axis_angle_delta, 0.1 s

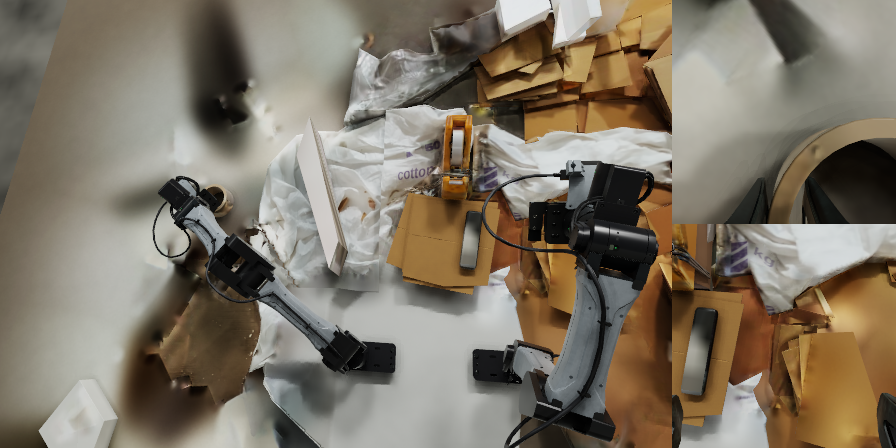R 267 -233 332, 47 1 -89, 0 -100 0, 98. L 399 685 34, 37 40 -84, 73 -68 0, 19. Camera 7 -14 1122, 29 24 -93, 7 -97 -23

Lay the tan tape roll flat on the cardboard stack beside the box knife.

right position: 0.0 0.0 0.0; rotation: 0.02 -0.99 0.13 0.1
left position: -0.1 -0.2 -1.1; rotation: -0.67 0.72 0.18 0.7; gripper: 0.0
